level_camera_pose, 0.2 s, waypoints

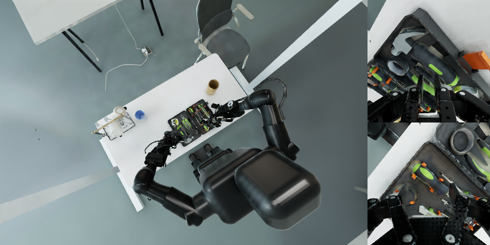R 176 1084 143, -17 98 -9, -95 -14 27, 65. L -31 1096 56, 38 86 34, -92 32 21, 19. Camera 1180, -1 99 15, 100 1 0
R544771286483598491405486527065 L492774264538586534408532521019

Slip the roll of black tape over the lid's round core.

R544769287482598491410487541066 L484774262537587533408538505000
